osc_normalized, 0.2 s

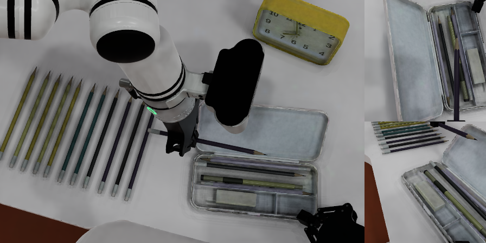R 249 -150 25, 29 69 -67, 92 -39 0, 0. L 309 48 95, -1 -19 -98, -100 2 0, 6. Camera 109 9 752, 32 8 -94, 25 -97 0

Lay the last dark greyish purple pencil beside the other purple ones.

[0.000, 0.000, 0.000, 0.000, 0.000, 0.000, 1.00, -0.005, 0.009, 0.017, 0.013, 0.013, 0.100, 0.93]
